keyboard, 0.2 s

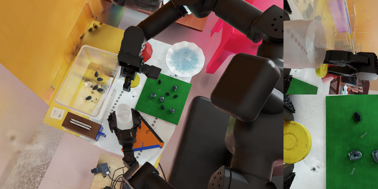R -45 1276 481, 0 100 0, -36 0 -93, 73. L -85 1277 339, -15 21 97, 99 0 15, 71. Camera 1317, 0 95 31, 100 0 0

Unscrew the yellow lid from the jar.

R> f14 e1 x40 L> x42
